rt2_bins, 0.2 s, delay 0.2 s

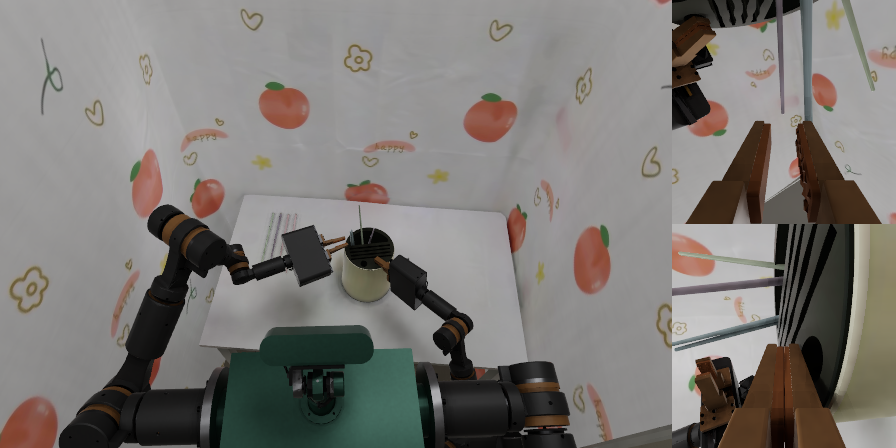R 421 -152 206, 74 65 -16, -12 -11 -99, 0. L 444 -49 273, 37 -93 -3, 91 35 23, 11. Camera -144 -33 1207, 57 0 -82, -2 -100 -2

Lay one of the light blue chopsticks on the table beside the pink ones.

0 128 128 128 128 128 128 255 129 128 129 127 129 128 216
